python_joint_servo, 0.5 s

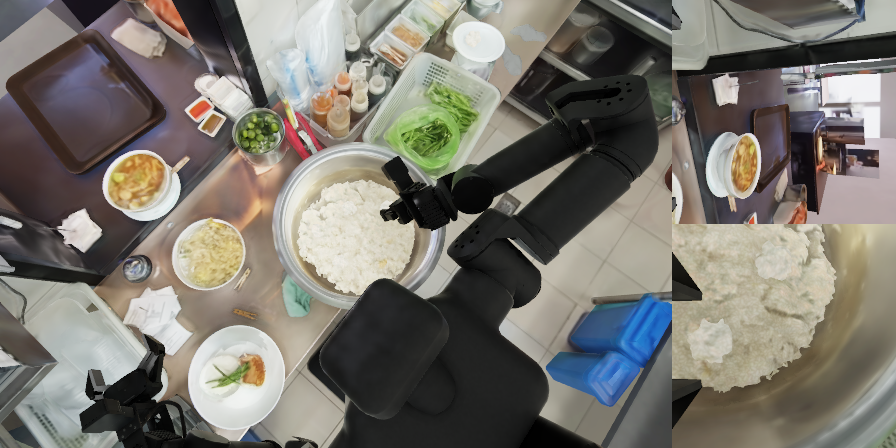R joints -19 -113 62 -159 -123 -4 -53, 222 -315 143, 34 -9 -93, -26 -97 0, 60. L joints 1 14 28 -146 5 68 -39, 465 338 308, 94 -24 -24, -26 -97 -3, 107. Camera 163 8 1059, 16 -19 -97, -77 -63 0
right.servo_j([-0.327, -1.973, 1.081, -2.780, -2.144, -0.071, -0.928])
right.gripper.move(0.060)
left.servo_j([0.021, 0.237, 0.486, -2.547, 0.089, 1.194, -0.673])
left.gripper.move(0.107)

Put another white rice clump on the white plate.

right.servo_j([-0.261, -1.784, 1.090, -2.617, -2.057, -0.044, -0.954])
right.gripper.move(0.053)
